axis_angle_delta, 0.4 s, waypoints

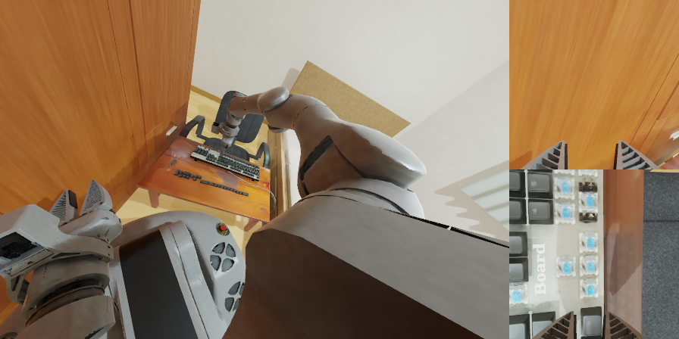R 587 -492 46, 11 -10 -99, 72 -68 15, 20. L 341 67 286, 93 -2 -36, 10 -95 30, 35. Base. Head -43 54. Camera 42 -22 687, 37 -64 -67, -56 -73 39

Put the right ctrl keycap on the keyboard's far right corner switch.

right position: -0.5 -0.2 4.4; rotation: 0.21 0.98 -0.04 2.0; gripper: 2.5
left position: 0.0 0.0 0.0; rotation: -0.05 -1.00 0.02 0.1; gripper: 3.6
base: 0.0 0.0 0.0
